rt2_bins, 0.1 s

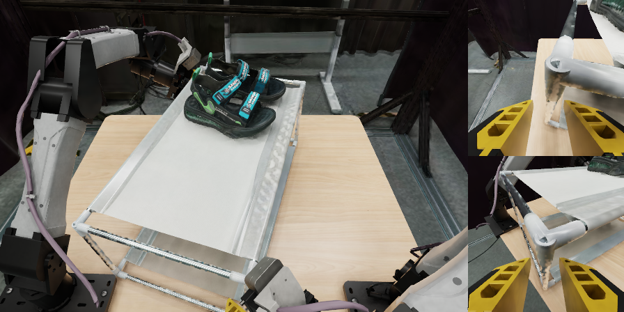R -31 -30 130, 64 68 -36, 73 -68 2, 36. L 496 86 122, -1 -89 -45, -100 0 2, 40. Camera -163 -26 548, 69 4 -72, 3 -100 -2

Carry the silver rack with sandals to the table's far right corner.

0 129 127 127 127 128 128 169 128 128 127 128 128 128 164
